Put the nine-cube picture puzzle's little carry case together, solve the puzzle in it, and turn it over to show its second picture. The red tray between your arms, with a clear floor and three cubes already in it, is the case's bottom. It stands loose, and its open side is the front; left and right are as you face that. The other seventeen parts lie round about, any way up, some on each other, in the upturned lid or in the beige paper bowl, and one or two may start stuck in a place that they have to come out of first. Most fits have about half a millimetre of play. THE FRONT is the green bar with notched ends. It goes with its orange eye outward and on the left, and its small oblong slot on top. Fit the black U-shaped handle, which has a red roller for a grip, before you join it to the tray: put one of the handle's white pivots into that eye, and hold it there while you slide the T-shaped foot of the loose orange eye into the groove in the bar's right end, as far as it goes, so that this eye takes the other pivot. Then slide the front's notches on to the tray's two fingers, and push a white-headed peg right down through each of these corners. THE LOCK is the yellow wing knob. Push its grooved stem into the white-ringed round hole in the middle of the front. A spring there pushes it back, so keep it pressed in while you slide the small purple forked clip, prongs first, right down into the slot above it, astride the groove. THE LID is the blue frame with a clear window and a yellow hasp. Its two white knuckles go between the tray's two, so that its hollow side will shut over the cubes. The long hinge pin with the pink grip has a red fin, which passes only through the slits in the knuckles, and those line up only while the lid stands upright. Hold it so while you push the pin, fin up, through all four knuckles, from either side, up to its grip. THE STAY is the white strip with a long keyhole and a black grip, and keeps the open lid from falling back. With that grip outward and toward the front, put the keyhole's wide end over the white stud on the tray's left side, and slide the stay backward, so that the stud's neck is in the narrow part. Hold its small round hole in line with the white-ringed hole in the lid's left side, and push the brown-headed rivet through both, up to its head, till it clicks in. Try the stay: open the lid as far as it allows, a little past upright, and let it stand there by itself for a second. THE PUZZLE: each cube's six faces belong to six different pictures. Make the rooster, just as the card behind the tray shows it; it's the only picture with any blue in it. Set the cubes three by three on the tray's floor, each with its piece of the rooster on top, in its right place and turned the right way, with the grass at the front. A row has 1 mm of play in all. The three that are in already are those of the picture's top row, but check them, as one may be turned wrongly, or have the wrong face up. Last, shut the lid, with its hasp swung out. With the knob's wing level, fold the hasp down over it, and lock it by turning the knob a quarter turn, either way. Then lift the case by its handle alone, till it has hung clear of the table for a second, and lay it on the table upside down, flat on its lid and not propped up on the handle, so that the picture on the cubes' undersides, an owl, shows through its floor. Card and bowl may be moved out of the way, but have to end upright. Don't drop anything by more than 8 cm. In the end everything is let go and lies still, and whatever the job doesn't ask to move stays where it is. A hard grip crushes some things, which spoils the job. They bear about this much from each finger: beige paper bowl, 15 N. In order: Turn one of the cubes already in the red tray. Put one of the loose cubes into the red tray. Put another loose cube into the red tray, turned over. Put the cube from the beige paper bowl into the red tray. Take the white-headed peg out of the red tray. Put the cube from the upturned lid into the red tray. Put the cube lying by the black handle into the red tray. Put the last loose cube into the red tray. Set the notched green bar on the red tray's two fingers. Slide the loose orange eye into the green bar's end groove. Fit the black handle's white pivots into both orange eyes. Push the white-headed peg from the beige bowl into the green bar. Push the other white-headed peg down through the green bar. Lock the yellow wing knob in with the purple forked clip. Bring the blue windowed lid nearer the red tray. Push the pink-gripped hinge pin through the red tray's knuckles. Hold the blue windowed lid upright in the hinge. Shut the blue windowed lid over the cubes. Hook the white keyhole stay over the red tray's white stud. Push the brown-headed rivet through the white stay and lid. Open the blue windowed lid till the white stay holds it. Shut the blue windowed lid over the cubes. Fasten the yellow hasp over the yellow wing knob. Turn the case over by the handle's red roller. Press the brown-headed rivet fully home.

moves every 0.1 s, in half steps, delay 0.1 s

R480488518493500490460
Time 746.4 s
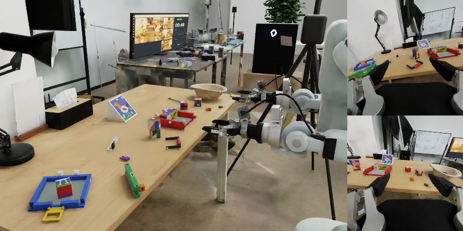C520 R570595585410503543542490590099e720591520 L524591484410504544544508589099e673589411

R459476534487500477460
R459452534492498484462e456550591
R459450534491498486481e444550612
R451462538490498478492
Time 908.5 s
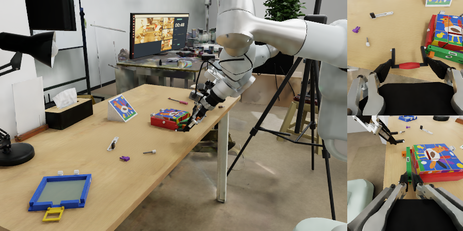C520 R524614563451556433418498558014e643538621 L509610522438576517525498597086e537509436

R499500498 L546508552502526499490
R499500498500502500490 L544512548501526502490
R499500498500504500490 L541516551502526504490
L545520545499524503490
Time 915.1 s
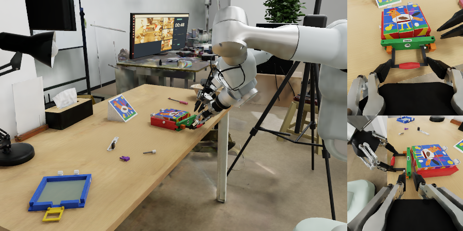C520 R527609568447556436422497562013e650536623 L520619546446573542560498580087e536515445

R518528496492518506488
R519526493492516506500
R512514497496510502500
R509512496497506499500
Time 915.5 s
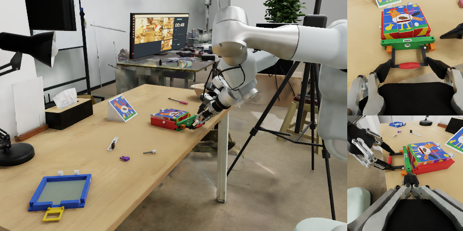C520 R530614567438551440429498571000e657538624 L520619546446573542560498580087e536515445

R504512498496508502500
R508518498496508502500e519518498
R508512498
R504510498
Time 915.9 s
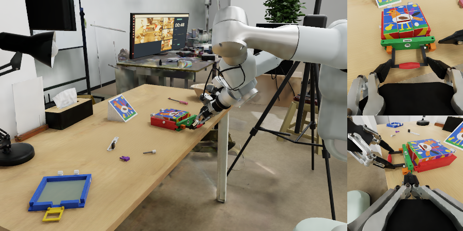C520 R530616567435549442433498574000e659540624 L520619545446573542560498580087e536515445

R500512500
R499516498
R499512498
R502508499
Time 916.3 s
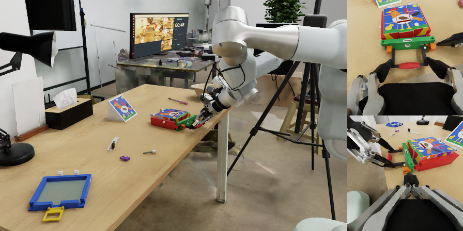C520 R530618566435549442433498574000e659541624 L520619546446573542560498580087e536515445

R502504499
R502504499
R502504499
R502504499
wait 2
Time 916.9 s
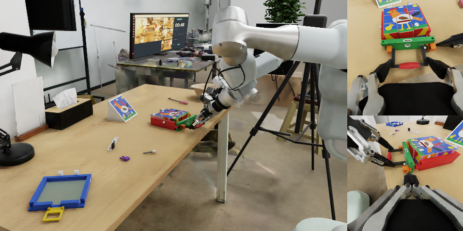C520 R530618567435549442433498574000e658541623 L520619545446573542560498580087e536515445

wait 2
R496500495
R492498493
R492498493
R492498497
R492498497
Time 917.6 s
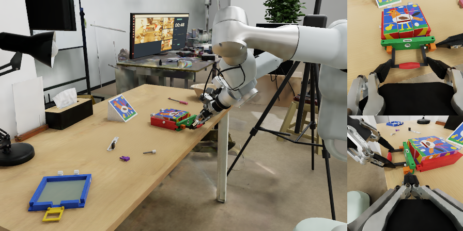C520 R529619565435549442433498574000e657542623 L520619545446573542560498580087e536515445

R492496497
R494496496
R494496496
R494496496
